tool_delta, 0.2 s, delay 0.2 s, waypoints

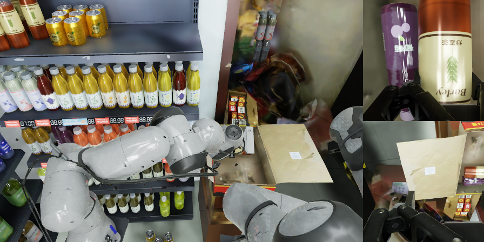R 538 620 521, 6 88 47, -99 0 12, 89. L 274 1007 879, 17 86 49, -6 50 -86, 63. Camera 1022, 0 68 74, 100 0 0

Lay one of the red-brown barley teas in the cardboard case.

R500499500501500500500 L495476538501500500461
